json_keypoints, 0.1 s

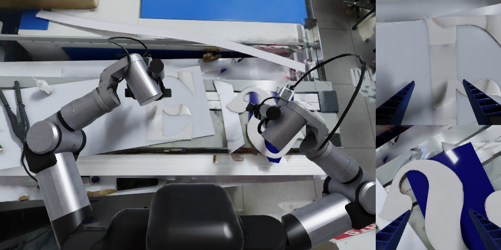R 402 -334 64, 44 -22 -87, -49 -87 -3, 103. L 474 100 58, 28 0 -96, 1 -100 0, 91. Camera 147 5 860, 26 -5 -96, -1 -100 5
{"right": {"points": [349.0, -308.4, 168.0, 432.0, -280.5, 65.3, 372.1, -388.3, 61.8]}, "left": {"points": [440.8, 99.1, 172.8, 474.8, 44.1, 57.5, 473.3, 155.1, 57.6]}}

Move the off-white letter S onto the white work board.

{"right": {"points": [350.5, -308.9, 160.4, 431.8, -284.6, 55.5, 367.2, -389.7, 53.7]}, "left": {"points": [442.7, 93.1, 165.4, 476.6, 38.9, 49.9, 474.6, 148.9, 50.1]}}
